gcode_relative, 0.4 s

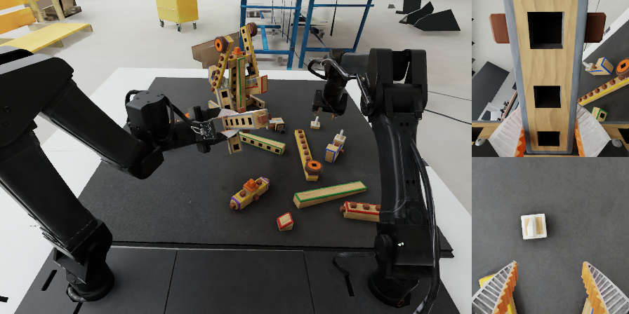R 581 -305 89, 42 -13 -90, -28 -96 0, 56. L 289 23 239, 43 -91 1, -46 -23 -86, 31. Camera -218 11 557, 77 0 -64, 1 -100 1

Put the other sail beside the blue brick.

T1 G91 G1 X9.5 Y2.0 Z-9.1 A-0.6 B-0.7 C1.4 S56.0
T2 G91 G1 X0.0 Y0.0 Z0.0 A0.0 B0.0 C0.0 S19.5
